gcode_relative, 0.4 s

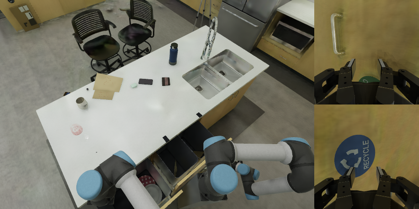R 251 -536 -130, 56 60 -57, -47 -33 -82, 40. L -175 -1 -131, 64 51 -57, 47 32 82, 40. Camera -127 4 1338, 55 -2 -84, -4 -100 0

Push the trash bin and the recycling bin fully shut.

T1 G91 G1 X7.9 Y5.1 Z-0.6 A0.0 B0.0 C0.0 S40.4
T2 G91 G1 X7.4 Y5.7 Z-0.4 A0.0 B0.0 C0.0 S40.2
